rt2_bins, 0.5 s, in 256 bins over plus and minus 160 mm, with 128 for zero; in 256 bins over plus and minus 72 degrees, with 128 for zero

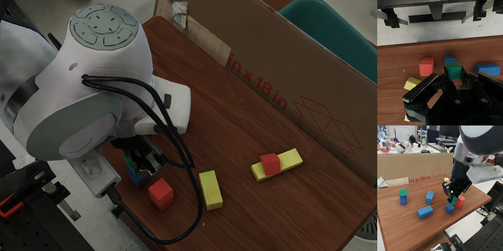R 476 56 76, 0 0 -100, 1 100 0, 29. Camera 328 -243 792, 31 36 -88, 75 -66 0

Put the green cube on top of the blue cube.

0 128 128 109 128 128 128 255
